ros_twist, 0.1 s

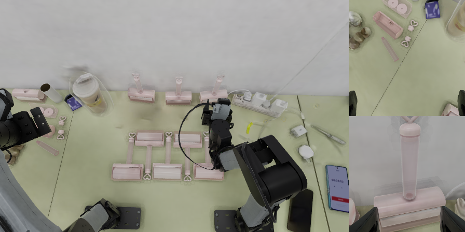R 419 -141 106, 98 -6 -19, -6 -100 0, 60. L 216 410 314, 36 30 -88, 51 -85 -8, 98. Camera 57 11 811, 39 1 -92, 3 -100 0

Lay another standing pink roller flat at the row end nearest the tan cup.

right_twist: {linear: {x: 0.003, y: -0.003, z: -0.003}, angular: {x: 0.00, y: 0.00, z: 0.00}}
right_gripper: {position: 0.060}
left_twist: {linear: {x: 0.000, y: 0.000, z: 0.000}, angular: {x: 0.00, y: 0.00, z: 0.00}}
left_gripper: {position: 0.098}
